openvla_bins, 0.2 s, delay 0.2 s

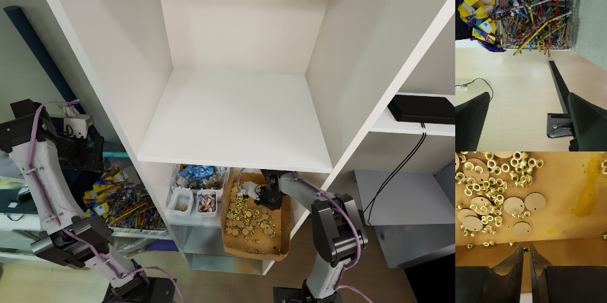R 179 232 892, -16 58 80, 21 -77 60, 7. L -432 46 668, -1 17 99, 100 8 0, 87. Camera 899, 2 -64 -77

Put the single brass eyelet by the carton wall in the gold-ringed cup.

109 124 121 128 131 148 3 128 128 128 128 128 128 255
